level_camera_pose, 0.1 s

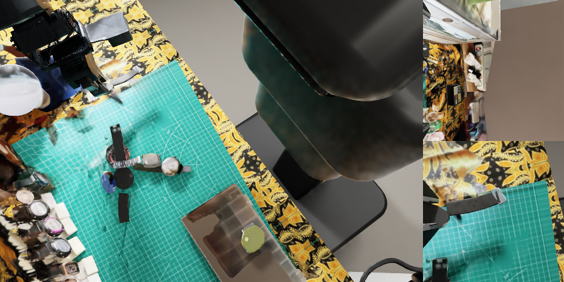R -246 743 379, 16 99 2, 34 -3 -94, 24. L 58 535 -144, -86 23 -45, -46 1 89, 107. Camera 830, 0 95 32, 100 0 0
R439686345516599502534497406024 L515634214414523455454501589107

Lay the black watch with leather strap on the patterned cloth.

R436689353518598506530501404000
